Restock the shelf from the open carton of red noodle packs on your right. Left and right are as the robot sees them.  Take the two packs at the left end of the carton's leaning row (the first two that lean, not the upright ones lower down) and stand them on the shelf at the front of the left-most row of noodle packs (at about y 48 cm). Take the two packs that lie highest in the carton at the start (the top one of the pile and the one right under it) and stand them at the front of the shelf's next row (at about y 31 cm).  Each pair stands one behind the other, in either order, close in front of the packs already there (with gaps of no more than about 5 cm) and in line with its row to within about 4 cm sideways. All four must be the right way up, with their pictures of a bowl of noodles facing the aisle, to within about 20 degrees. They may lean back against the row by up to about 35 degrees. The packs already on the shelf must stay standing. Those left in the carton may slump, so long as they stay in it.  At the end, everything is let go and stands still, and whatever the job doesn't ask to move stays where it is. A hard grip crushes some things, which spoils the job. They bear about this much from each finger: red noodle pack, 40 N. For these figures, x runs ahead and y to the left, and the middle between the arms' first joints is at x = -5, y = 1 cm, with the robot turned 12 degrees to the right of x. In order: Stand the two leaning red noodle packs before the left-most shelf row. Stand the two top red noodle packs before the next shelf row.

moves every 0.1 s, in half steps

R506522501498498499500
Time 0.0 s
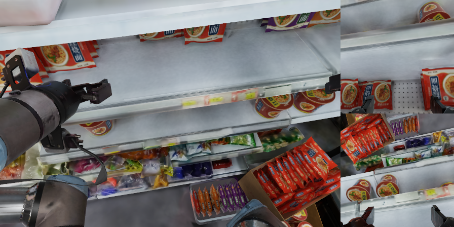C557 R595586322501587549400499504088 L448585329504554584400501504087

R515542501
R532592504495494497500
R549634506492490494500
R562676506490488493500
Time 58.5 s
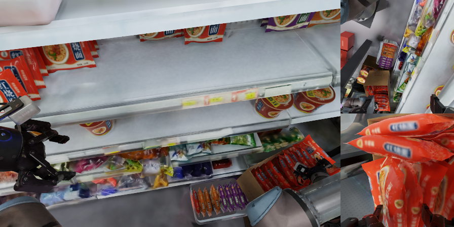C557 R677750335538566564432567471063 L442604287545587521458500591087

R455422483497502505490
R437406473488508518490
R423396466480512533490
R409386458473520547490
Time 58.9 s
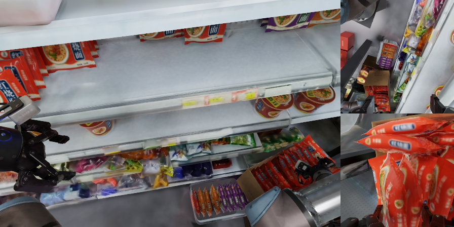C557 R671739332535571561427562471063 L442604287545587521458500591087

R396380453468526555490
R380366449464538558490
R366354449464548558490
R353340448463560553490
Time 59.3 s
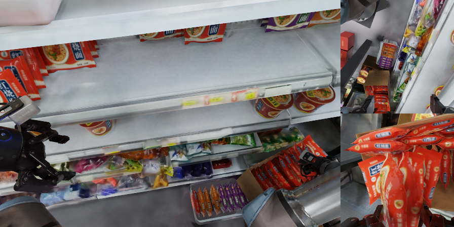C557 R658724327524585546411539476063 L442604287545587521458500591087

R343332450465568549490
R337324453465572545490
R334322454465576540490
R328322458469576538490
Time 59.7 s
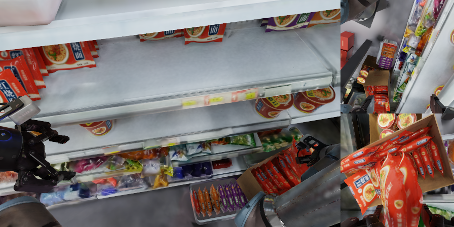C557 R640703322517595526402517499062 L442604287545587521458500591087

R326322461471576532490
R321324466478576529490 L518498514502500496500
R321326470480574525490 L532496529502500492500
R316328474484574521490 L566492558505500482500
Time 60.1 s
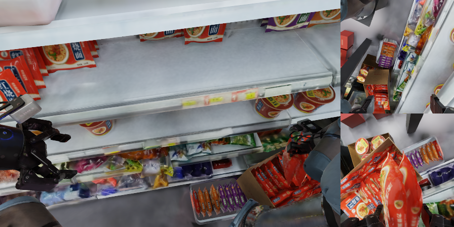C557 R619682319510599512404506529062 L444603288546586521458500591087

R315332478487572520490 L596492583508500477500
R312334483490570515490 L626492608511500467500
R311336485491570513490 L650494626512502461500
R311338489494568511490 L669500634513504455500
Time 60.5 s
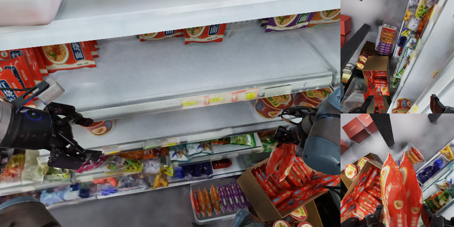C557 R599664317505600506415501553062 L455602298554580524458501591087

R310340491495568509490 L679506636516506449500
R308340495496568507490 L678514625518508446500
R306342494497568505490 L675522614518512441500
R305342495497568505490 L659532585519514440500
